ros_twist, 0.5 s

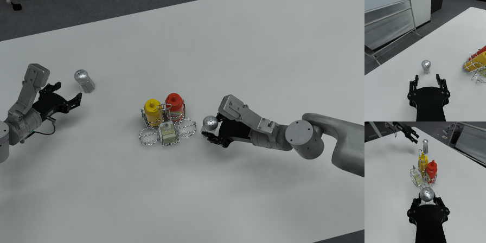R 406 -113 113, 46 64 -61, 81 -58 0, 37. L 598 240 100, 59 -52 -61, -66 -75 0, 61. Camera 172 23 1030, 28 -7 -96, -24 -97 0

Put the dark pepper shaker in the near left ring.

right_twist: {linear: {x: 0.038, y: 0.061, z: -0.001}, angular: {x: 0.00, y: 0.00, z: 0.00}}
right_gripper: {position: 0.024}
left_twist: {linear: {x: 0.011, y: -0.008, z: -0.011}, angular: {x: 0.00, y: 0.00, z: 0.00}}
left_gripper: {position: 0.062}
